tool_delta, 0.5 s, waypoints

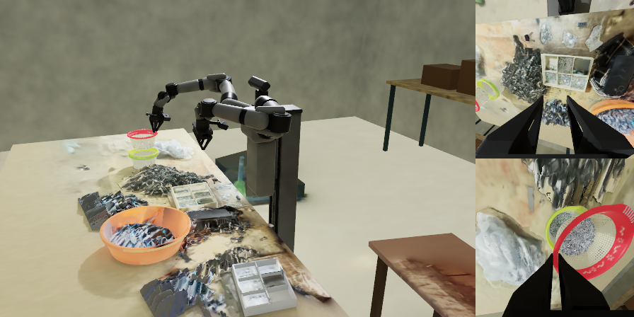R -450 642 2196, -17 97 -16, -74 -23 -63, 8. L -154 569 1726, -7 97 22, 33 23 -92, 39. Base. Camera 834, 0 34 94, 100 0 0

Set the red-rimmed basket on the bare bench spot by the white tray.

R500501493500500500492 L500500500500500500501 B500500500
